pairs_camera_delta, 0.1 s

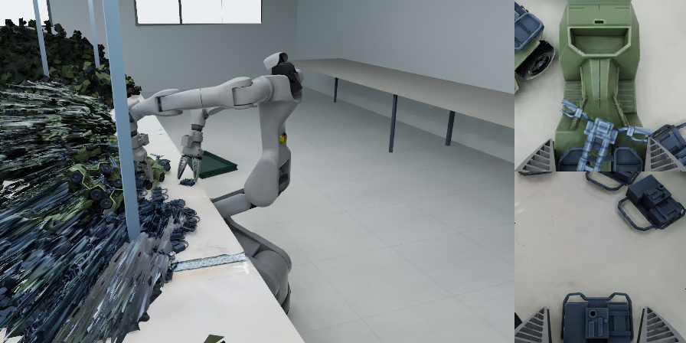R -347 33 2267, -17 98 -7, -92 -14 37, 84. L -551 32 2202, 8 84 53, 94 11 -33, 82. Base. Camera 839, 0 -94 -34

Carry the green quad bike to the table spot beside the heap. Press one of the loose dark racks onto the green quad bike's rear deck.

R: position x=-1 y=+5 z=+0 grip=+2 | L: position x=+0 y=+0 z=+0 rotation rx=+0.0 ry=+0.1 rz=+0.0 grip=-16 | base forward=+0 left=+0 turn_left=+0.0
